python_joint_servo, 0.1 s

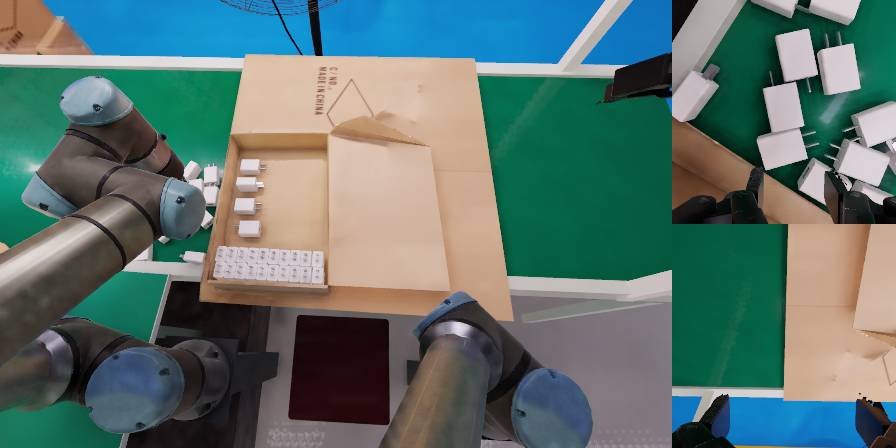R joints 45 -128 110 -96 -70 -40, 378 -362 427, 51 -1 -86, 0 100 -1, 87. L joints 75 -100 135 -125 -90 42, 369 345 93, 1 0 -100, 83 55 1, 46. Camera 70 -8 750, 36 4 -93, 5 -100 -2
right.servo_j([0.787, -2.226, 1.921, -1.681, -1.216, -0.705])
right.gripper.move(0.087)
left.servo_j([1.316, -1.750, 2.352, -2.180, -1.578, 0.739])
left.gripper.move(0.046)

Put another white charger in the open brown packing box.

right.gripper.move(0.088)
left.servo_j([1.402, -1.734, 2.471, -2.315, -1.578, 0.611])
left.gripper.move(0.045)
